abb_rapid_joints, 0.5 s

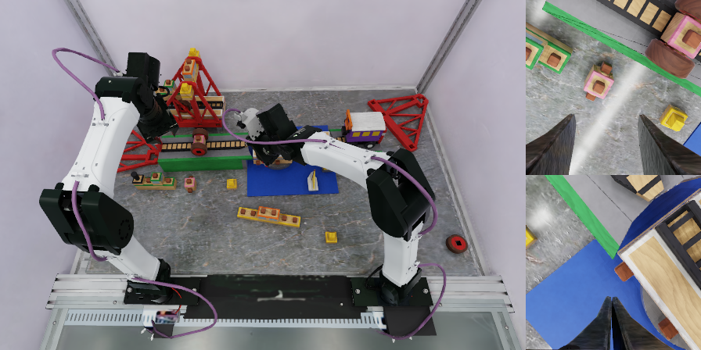R joints 41 113 86 -18 -7 -7, 373 47 109, 44 55 -71, 78 -62 0, 0. L joints -4 96 100 -68 -13 -33, 369 297 222, 43 19 -88, 52 -85 6, 38. Camera -110 4 850, 49 3 -87, 1 -100 -3
T_ROB_R: MoveAbsJ [41.1,113.4,85.7,-18.1,-6.8,-7.2], vmax, fine, tool0;
T_ROB_R: g_MoveTo 0.0;
T_ROB_L: MoveAbsJ [-3.9,96.4,100.1,-68.3,-12.7,-33.4], vmax, fine, tool0;
T_ROB_L: g_MoveTo 37.7;

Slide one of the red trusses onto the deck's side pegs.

T_ROB_L: MoveAbsJ [4.1,112.6,118.2,-79.1,-20.8,-53.7], vmax, fine, tool0;
T_ROB_L: g_MoveTo 31.8;
